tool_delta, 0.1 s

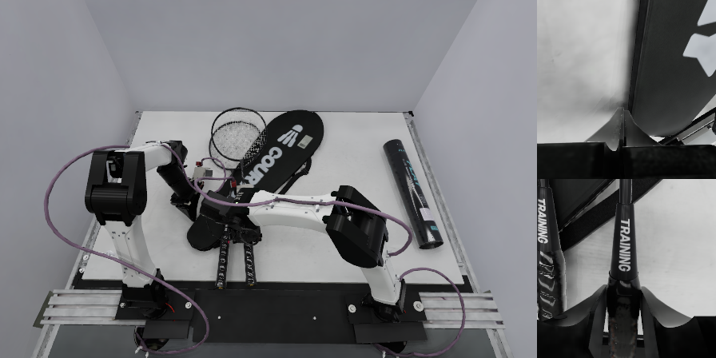R -69 798 343, -2 93 37, 99 -4 16, 26. L -250 837 437, 35 92 -19, 84 -40 -37, 0. Camera 854, -1 82 57, 100 1 0

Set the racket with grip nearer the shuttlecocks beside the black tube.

R507497492502503501474 L500500500
